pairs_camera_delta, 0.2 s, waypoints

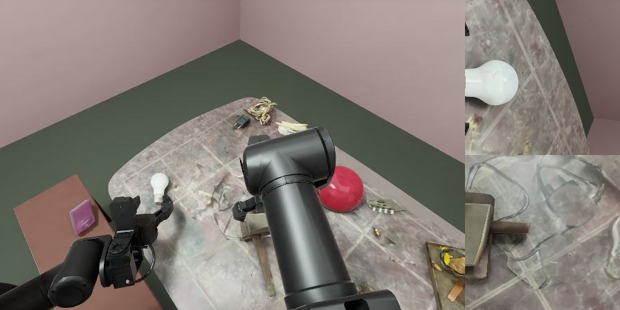R 77 159 691, -7 48 87, 98 -14 15, 104. L -242 133 781, -6 -36 93, 100 -5 5, 76. Camera 758, 0 -62 -78

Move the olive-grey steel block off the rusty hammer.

R: position x=+2 y=+22 z=+25 rotation rx=-0.9 ry=-0.4 rz=+0.4 grip=-8 | L: position x=+0 y=+0 z=+0 rotation rx=+0.0 ry=+0.0 rz=+0.0 grip=-1
